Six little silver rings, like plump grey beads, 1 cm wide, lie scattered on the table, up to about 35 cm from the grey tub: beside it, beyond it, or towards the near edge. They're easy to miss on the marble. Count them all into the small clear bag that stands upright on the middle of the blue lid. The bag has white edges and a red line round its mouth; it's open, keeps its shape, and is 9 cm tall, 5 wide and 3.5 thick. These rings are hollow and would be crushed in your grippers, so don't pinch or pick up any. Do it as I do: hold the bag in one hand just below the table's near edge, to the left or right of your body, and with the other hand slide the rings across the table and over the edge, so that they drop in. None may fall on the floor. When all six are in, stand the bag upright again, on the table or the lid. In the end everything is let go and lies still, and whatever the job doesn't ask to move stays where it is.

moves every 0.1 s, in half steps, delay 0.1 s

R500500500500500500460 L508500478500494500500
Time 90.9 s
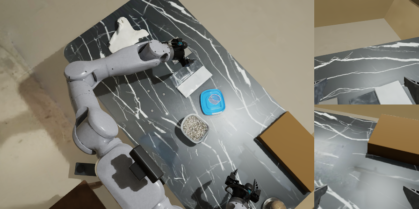C576 R597796245545559567583499445082e532730137 L545796387576558530539497408083e423752339

R500500500500500500460 L518500455500488500500
R500500500500500500460 L532502422500486500500
R500500500500500500460 L538504409500482500500
R500500500500500500470 L544506396498482499500
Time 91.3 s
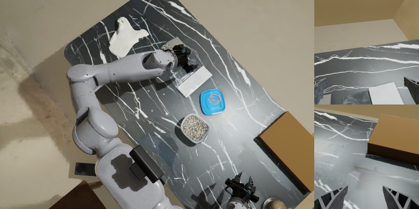C576 R597796245545559567583499445030e532730137 L548796379571558539549499413083e426757337

R500500500500500500486 L544508393497482497500
L546514384497480497500
L548516378498478499500
L556524366498476499500
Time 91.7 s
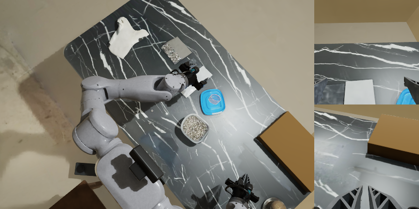C576 R597796245545559567583499445006e532730137 L555798360563557552563500423083e437771329

L557530362498474499500
L555544371496476499500
L549554387496478499500
L529556428499484502500
